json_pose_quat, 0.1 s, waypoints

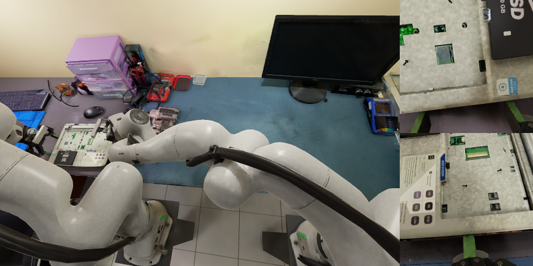R 292 558 26, -7 67 -74, 100 9 -1, 0. L 275 893 15, 2 -24 -97, -100 -4 -1, 88. Camera 0 10 802, 44 16 -88, 12 -99 -12
{"right": {"position": [0.292, 0.558, 0.026], "rotation": [0.271, -0.630, -0.687, -0.242], "gripper": 0.000}, "left": {"position": [0.275, 0.893, 0.015], "rotation": [0.082, 0.716, -0.688, 0.092], "gripper": 0.088}}

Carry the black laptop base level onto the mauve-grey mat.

{"right": {"position": [0.288, 0.565, 0.032], "rotation": [0.274, -0.627, -0.683, -0.254]}, "left": {"position": [0.276, 0.882, 0.015], "rotation": [0.097, 0.715, -0.685, 0.102]}}
